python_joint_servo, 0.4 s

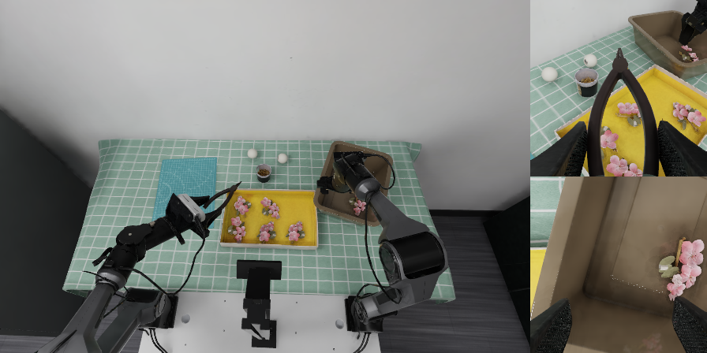R joints 17 93 -67 -13 56 23, 342 -246 136, 24 -13 -96, -4 -99 12, 71. L joints -3 52 -25 -83 41 96, 235 136 228, 63 -67 -41, -71 -70 6, 49. Camera -91 -25 926, 52 2 -86, 2 -100 -1
right.servo_j([0.291, 1.631, -1.163, -0.233, 0.977, 0.401])
right.gripper.move(0.071)
left.servo_j([-0.057, 0.902, -0.429, -1.450, 0.713, 1.671])
left.gripper.move(0.049)

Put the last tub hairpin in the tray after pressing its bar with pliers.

right.servo_j([0.151, 1.755, -1.243, -0.196, 1.034, 0.166])
right.gripper.move(0.072)
left.gripper.move(0.030)
